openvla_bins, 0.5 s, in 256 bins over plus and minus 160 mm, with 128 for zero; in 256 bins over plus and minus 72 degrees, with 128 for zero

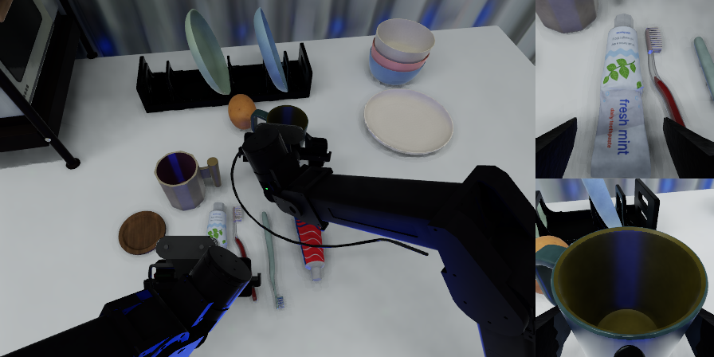R 37 -87 681, 8 -56 82, 100 8 -4, 81. L -97 146 564, -1 -13 99, 100 -2 1, 69. Camera 598, 0 -54 -84

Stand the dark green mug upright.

129 133 135 128 128 128 117 126 135 148 127 127 128 198
